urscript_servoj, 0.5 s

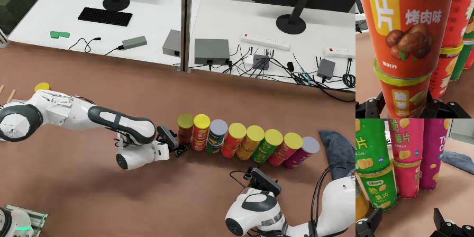R joints -57 58 69 -165 -140 77 146, 416 -475 61, 76 -46 -47, -52 -86 0, 88. L joints -9 65 -45 -94 157 147 -122, 522 -88 37, 64 -60 -48, -68 -73 1, 67. Camera 34 -155 1083, 49 10 -86, 20 -98 0
servoj([-0.9913, 1.0116, 1.2012, -2.8861, -2.4488, 1.3370, 2.5489]) # right
rq_move(2) # right
servoj([-0.1512, 1.1315, -0.7882, -1.6362, 2.7370, 2.5740, -2.1260]) # left
rq_move(62) # left

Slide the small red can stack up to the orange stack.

rq_move(1) # right
servoj([-0.1313, 1.1055, -0.7956, -1.6907, 2.7513, 2.5503, -2.1474]) # left
rq_move(0) # left
